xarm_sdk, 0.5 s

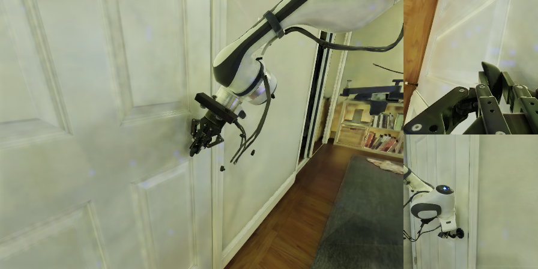R 798 130 116, 38 42 -83, 87 14 47, 21. Camera 415 517 343, 64 -70 -31, -75 -67 -3
arm.set_servo_cartesian([797.7, 130.2, 115.7, 150.3, -18.0, 109.4])
arm.set_gripper_position(207)

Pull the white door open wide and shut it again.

arm.set_servo_cartesian([807.0, 129.4, 146.5, 140.4, -33.4, 111.5])
arm.set_gripper_position(0)
